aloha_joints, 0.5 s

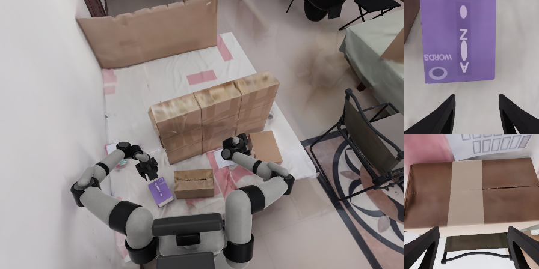R joints -42 47 -63 -100 -75 48 -99, 470 -327 127, 7 -66 -75, 100 3 6, 72. L joints -62 50 -75 -79 -11 -44 -76, 359 217 113, -36 -3 -93, -42 90 14, 45. Camera -116 -43 1228, 54 -3 -84, -9 -100 -2
[-1.077, 0.865, -1.314, -1.382, -0.199, -0.766, -1.327, 0.50, -0.737, 0.826, -1.104, -1.738, -1.305, 0.832, -1.730, 0.80]

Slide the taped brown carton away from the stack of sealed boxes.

[-1.077, 0.865, -1.314, -1.382, -0.199, -0.766, -1.327, 0.50, -0.761, 0.806, -1.135, -1.626, -1.155, 0.811, -1.578, 0.80]
